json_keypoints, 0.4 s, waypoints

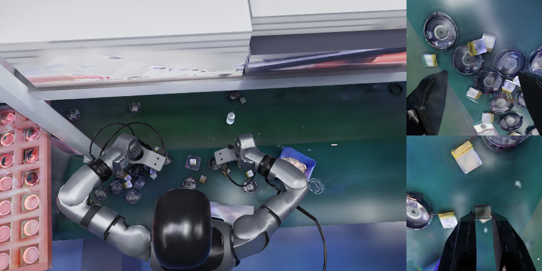R 264 -166 49, -3 0 -100, 99 16 -3, 15. L 254 159 102, -6 -12 -99, -91 41 1, 65. Camera 6 -29 1000, 36 -1 -93, -4 -100 0
{"right": {"points": [268.0, -165.2, 169.2, 247.0, -168.4, 49.8, 281.4, -162.9, 48.7]}, "left": {"points": [261.6, 173.4, 221.2, 215.2, 176.5, 102.6, 293.1, 141.5, 102.0]}}

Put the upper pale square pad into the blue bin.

{"right": {"points": [249.1, -322.8, 215.2, 230.4, -316.6, 96.0, 259.1, -322.8, 94.8]}, "left": {"points": [261.7, 173.4, 221.2, 214.9, 176.7, 102.7, 293.4, 141.4, 101.9]}}
